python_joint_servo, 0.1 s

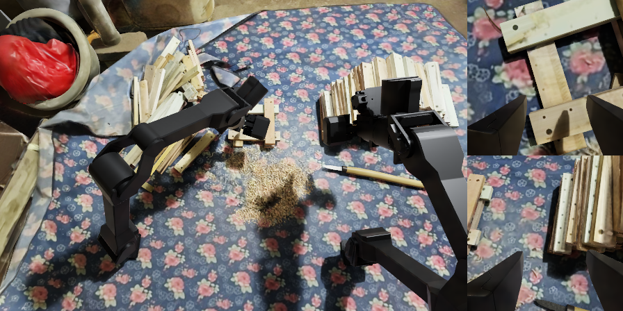R joints 9 63 61 -49 0 0, 292 -261 202, 61 11 -79, 17 -99 0, 45. L joints -44 115 88 -42 -13 -25, 357 16 67, 40 -8 -91, -28 -96 -4, 44. Camera -40 4 781, 38 3 -93, 3 -100 -1
right.servo_j([0.163, 1.102, 1.056, -0.859, -0.006, -0.009])
right.gripper.move(0.045)
left.servo_j([-0.770, 2.010, 1.537, -0.735, -0.219, -0.433])
left.gripper.move(0.044)

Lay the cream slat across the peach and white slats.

left.servo_j([-0.684, 1.832, 1.298, -0.718, -0.125, -0.183])
left.gripper.move(0.045)
